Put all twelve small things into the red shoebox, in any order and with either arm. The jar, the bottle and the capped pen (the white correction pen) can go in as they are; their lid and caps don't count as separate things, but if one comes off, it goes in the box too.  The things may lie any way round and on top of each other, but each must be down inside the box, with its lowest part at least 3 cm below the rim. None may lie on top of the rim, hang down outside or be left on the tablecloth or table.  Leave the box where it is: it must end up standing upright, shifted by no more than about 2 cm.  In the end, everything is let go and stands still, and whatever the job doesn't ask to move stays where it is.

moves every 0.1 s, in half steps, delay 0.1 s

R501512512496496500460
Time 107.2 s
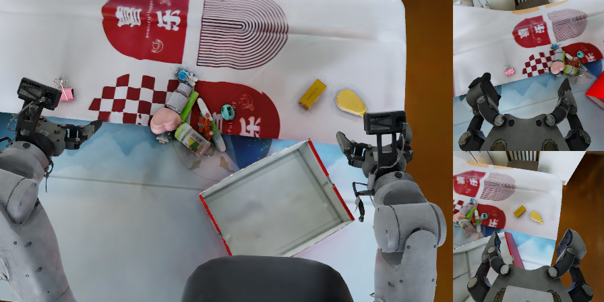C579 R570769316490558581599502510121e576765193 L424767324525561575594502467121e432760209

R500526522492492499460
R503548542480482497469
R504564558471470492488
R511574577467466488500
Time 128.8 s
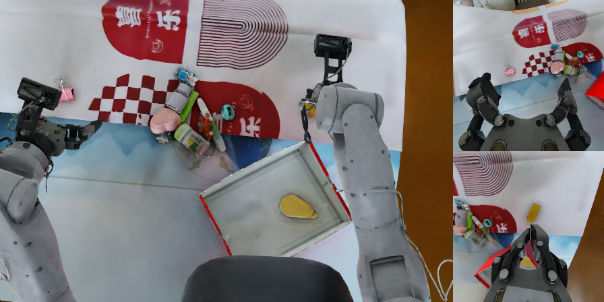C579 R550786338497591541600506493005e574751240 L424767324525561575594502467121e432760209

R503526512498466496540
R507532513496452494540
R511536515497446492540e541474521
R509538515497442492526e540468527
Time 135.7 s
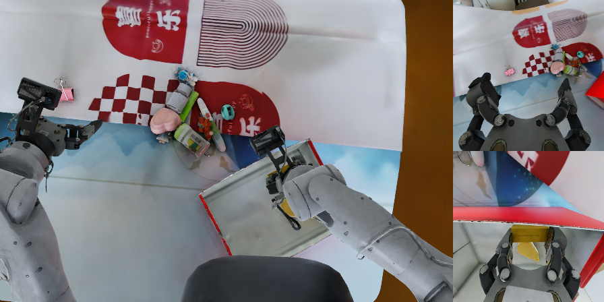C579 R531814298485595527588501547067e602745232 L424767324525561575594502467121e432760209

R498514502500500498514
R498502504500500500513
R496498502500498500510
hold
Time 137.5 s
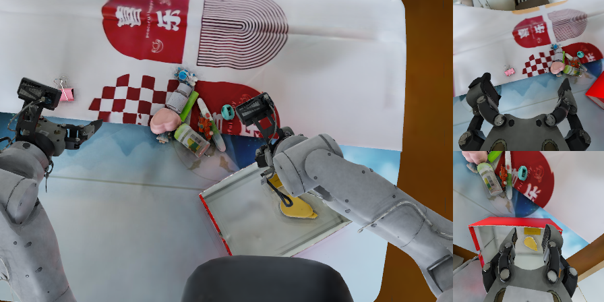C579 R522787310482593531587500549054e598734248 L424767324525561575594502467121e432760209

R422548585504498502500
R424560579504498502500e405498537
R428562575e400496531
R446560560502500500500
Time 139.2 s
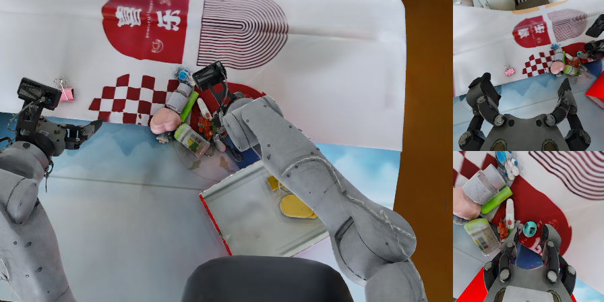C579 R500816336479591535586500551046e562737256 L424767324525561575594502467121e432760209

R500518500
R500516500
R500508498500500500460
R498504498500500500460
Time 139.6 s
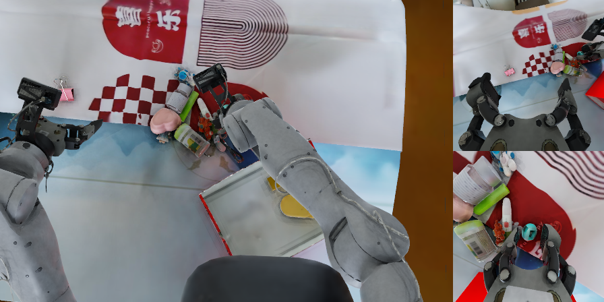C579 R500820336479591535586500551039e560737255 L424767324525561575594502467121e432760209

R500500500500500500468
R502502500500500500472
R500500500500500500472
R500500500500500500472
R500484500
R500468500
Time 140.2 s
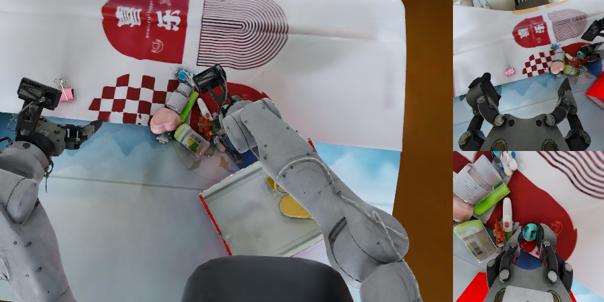C579 R500820336479591535586500551029e560737255 L424767324525561575594502467121e432760209

R502444502
R504428506
R501436508
R502452506
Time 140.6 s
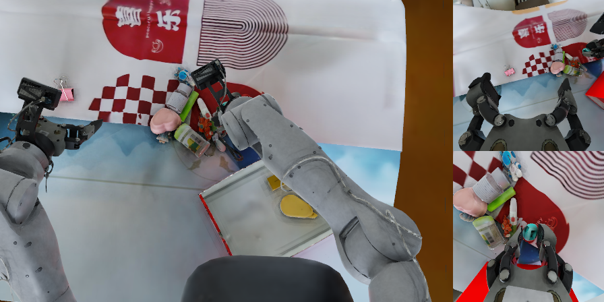C579 R500810336479591535586500551029e565736257 L424767324525561575594502467121e432760209

R502476502
R502490504
R502498502
R502498502
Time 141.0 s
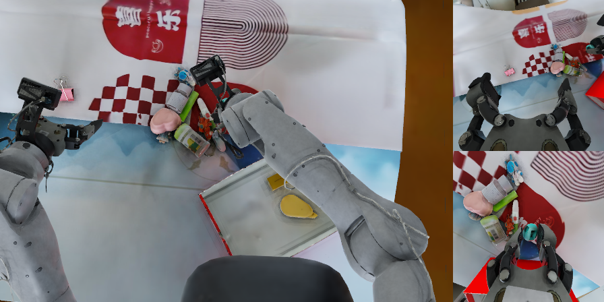C579 R500805336479591535586500551029e567735257 L424767324525561575594502467121e432760209

R502498502
R502498502
R502498502
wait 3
R503484492
R503470482500498500490
R503452454500494500490
R505442428500492500490
R507440402502490500490
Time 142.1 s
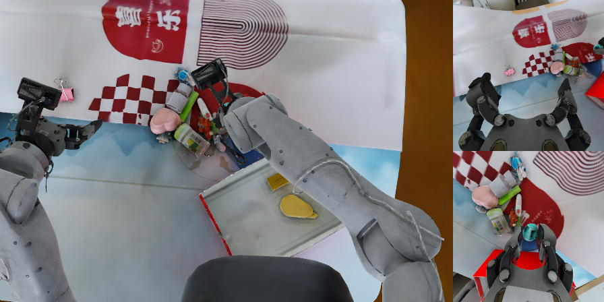C579 R501798330479592534585500552029e574735257 L424767324525561575594502467121e432760209

R512444387502490500490
R513446379500488500490
R513446379500488500490
R510468386500486500490
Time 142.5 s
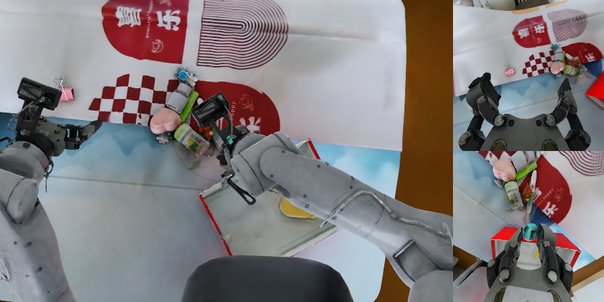C579 R503786307477592533582500557029e588735253 L424767324525561575594502467121e432760209

R510492394500486500490
R510538413500486500490e540504475
R507572426500486500490e532512468
R510604449498490498490
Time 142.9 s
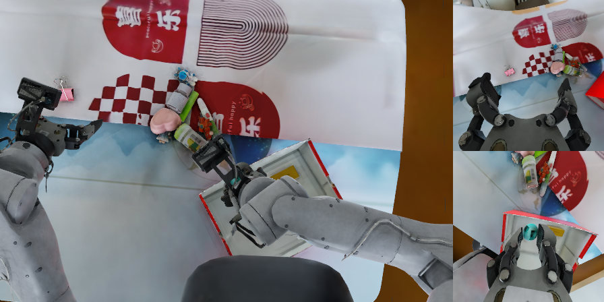C579 R504787289473591532576500565029e596736248 L424767324525561575594502467121e432760209

R505618464498492500490
R506608478
R505588484
R501562492
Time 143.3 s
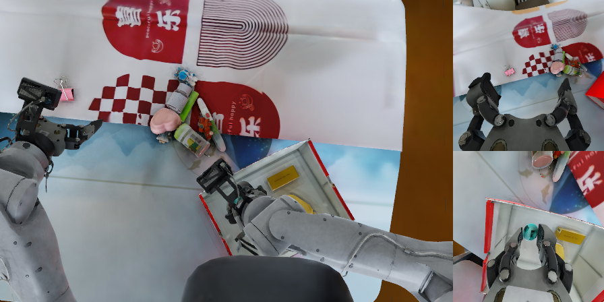C579 R506807284472591530573500568029e598741241 L424767324525561575594502467121e432760209

R497550492
R494536494
R496528494
R494514496500498500514
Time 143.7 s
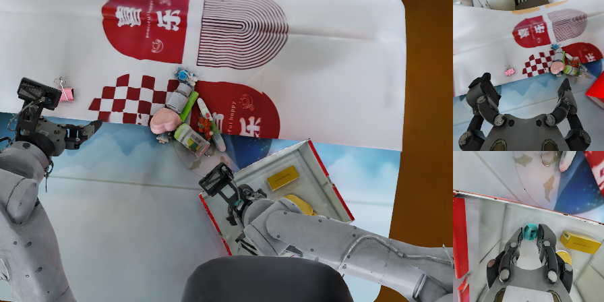C579 R506816283472591530574500568029e597744239 L424767324525561575594502467121e432760209

R494506496500498500513
R494502496500498500510
R496502496
R496500498
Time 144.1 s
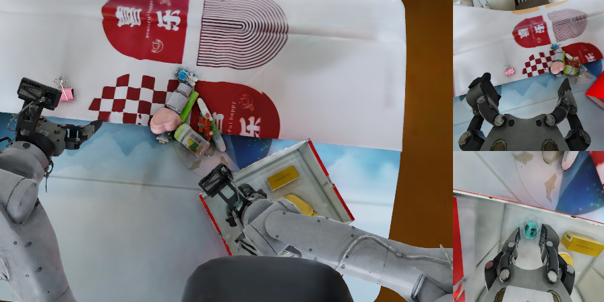C579 R506817283473591530573500568040e596745239 L424767324525561575594502467121e432760209

R496500498
R496500498e497508492
Re497508492
hold
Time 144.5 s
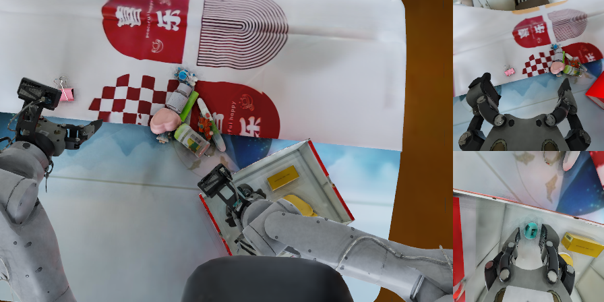C579 R505817283472591530573500569040e596745238 L424767324525561575594502467121e432760209

hold
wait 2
R500484500
R500468500
R498432504
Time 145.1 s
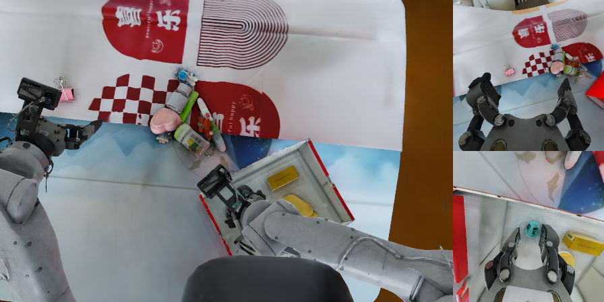C579 R505816282473592529573500569040e596745239 L424767324525561575594502467121e432760209

R502408506
R497384514502502500490
R499374516500504498490
R492382528494510494494
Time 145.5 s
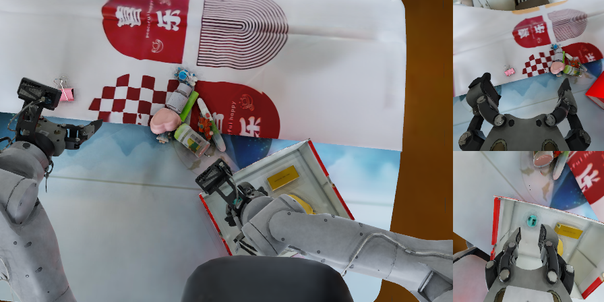C579 R506798282474593528574500567035e597740244 L424767324525561575594502467121e432760209

R488396533489516489500
R481436547485520487500
R478470559483522487500e437432570
R477518573483520487500e432450551
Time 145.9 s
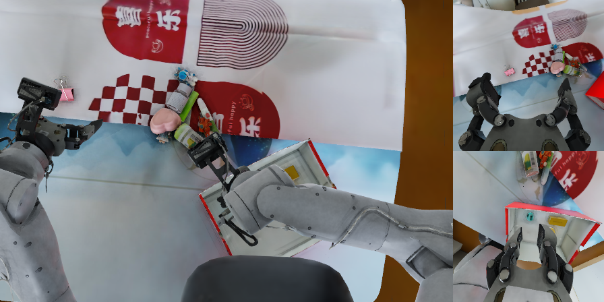C579 R504782288485597519582501558031e588731255 L424767324525561575594502467121e432760209

R475546590489516489500
R476568588487516491500
R472574584485516491500
R475572562484514493500e397488511
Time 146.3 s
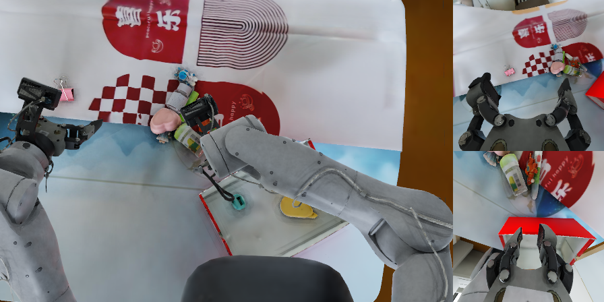C579 R500792306495599510588500548031e573726262 L424767324525561575594502467121e432760209

R479568543486512495500e406486503
R492550529496506496500
R495538514
R496522500
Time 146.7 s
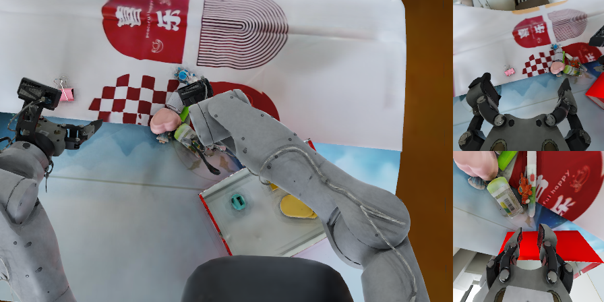C579 R497804314498600503591501542031e557725263 L424767324525561575594502467121e432760209

R498508498
hold
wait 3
R504518504500498498500
R507536511
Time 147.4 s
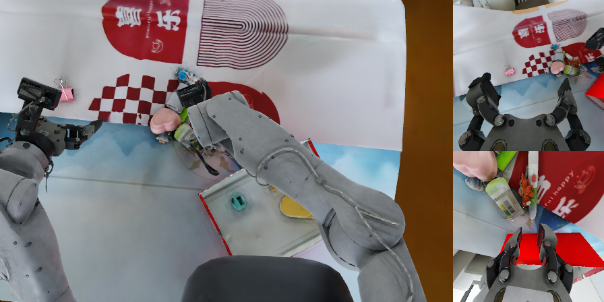C579 R496806314498600503591501542031e555726262 L424767324525561575594502467121e432760209

R506552504500498498500
R502558500
R500548496
R500536496
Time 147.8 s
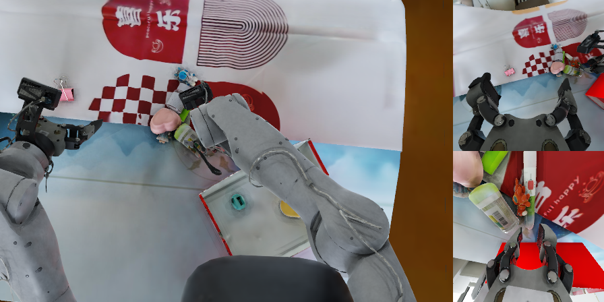C579 R497816315498600503590500543031e550728260 L424767324525561575594502467121e432760209

R500524498
R498518496
R498510498498498500469
R500504498498498500469
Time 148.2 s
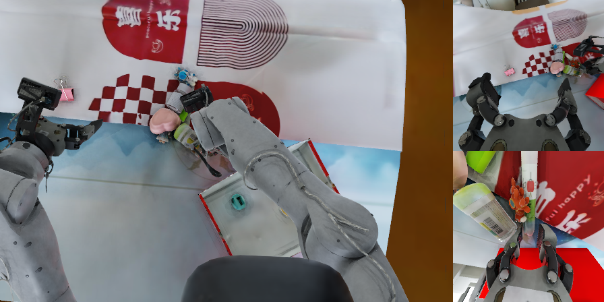C579 R497821315499600503590500543025e546729258 L424767324525561575594502467121e432760209

R500500500500500500482
R500500500500500500484
R502500500500500500484
R502500500500500500484
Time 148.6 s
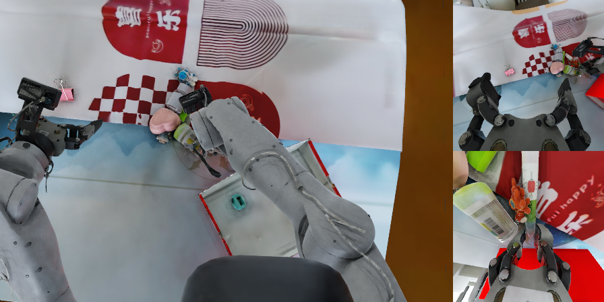C579 R497821315499600503590500544018e545728258 L424767324525561575594502467121e432760209

R502484500
R502468500
R502444504
R502428506
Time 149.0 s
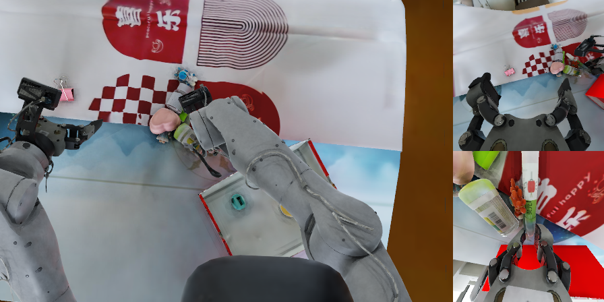C579 R497817314499600502590500544018e549728259 L424767324525561575594502467121e432760209

R499438508
R502454506
R502476502
R500490504e506488506
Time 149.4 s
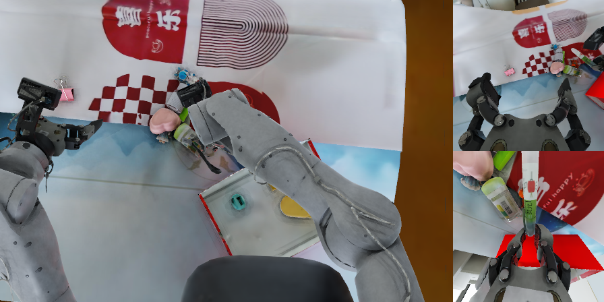C579 R497807315499600502590500544018e554725262 L424767324525561575594502467121e432760209

hold
R504498506
R502498504
hold
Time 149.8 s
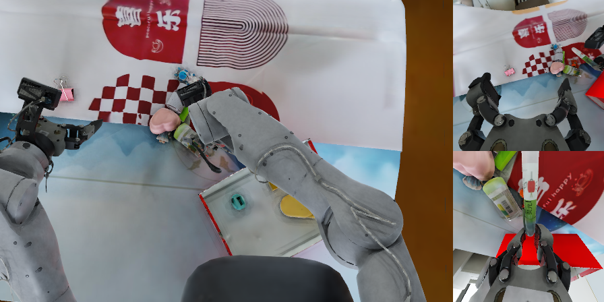C579 R497806315499600502590500544018e555723263 L424767324525561575594502467121e432760209

hold
R502480500500498500490
R502464498500494500490
R511432491498474498490
R519410481494456496490
R541408465494446496490
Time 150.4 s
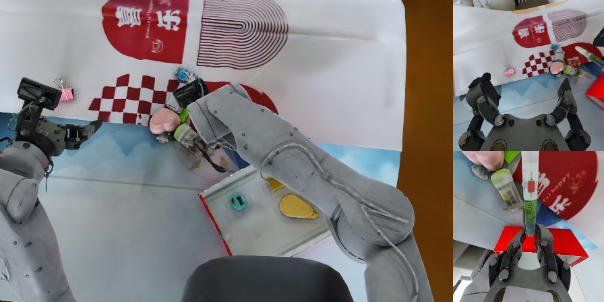C579 R498797313499600500583500556018e560719265 L424767324525561575594502467121e432760209

R560418448496440494490e589434518
R582446426497440492490e606438510
R598464419499442490490
R601490409497446490490
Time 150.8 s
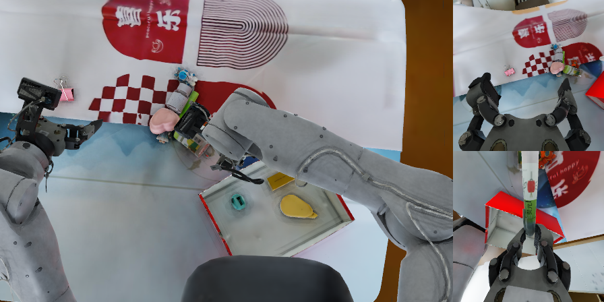C579 R510782300504600498552500585018e576709267 L424767324525561575594502467121e432760209

R597506407497448492490
R591532410497444490490e578468477
R586550416497440490490e562466480
R569572437499438488490
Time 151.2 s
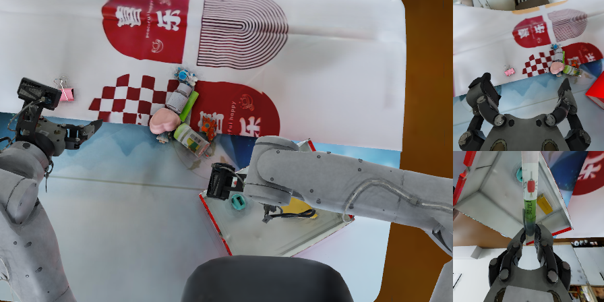C579 R527786282511599499514499599018e593705263 L424767324525561575594502467121e432760209

R552588452499442488490
R527588466497462492490
R514580477496482496490e479512509
R505562490498492498490e475502510
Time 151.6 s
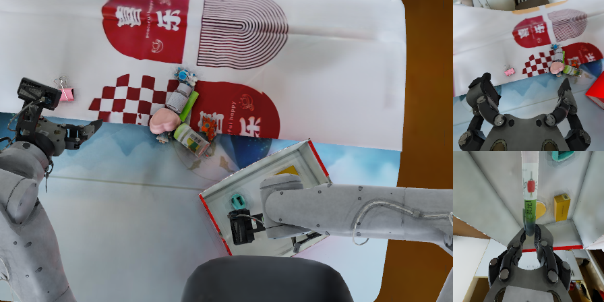C579 R536802275516599504480499598018e596706262 L424767324525561575594502467121e432760209

R504548496
R500534500
R500530494
R500516494498500500514
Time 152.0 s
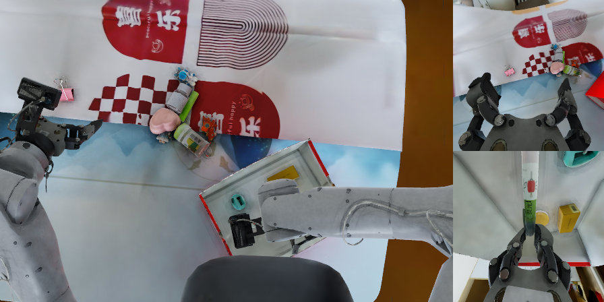C579 R536810275517598504477499597018e593708263 L424767324525561575594502467121e432760209

R500506494498500500513e492488505
R500502496500500500511e492486505
hold
hold
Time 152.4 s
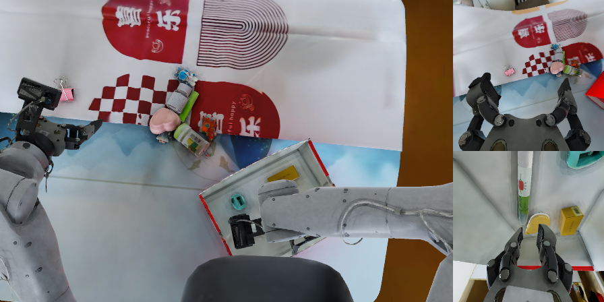C579 R536812274517598504478500598029e591707264 L424767324525561575594502467121e432760209

hold
hold
hold
hold
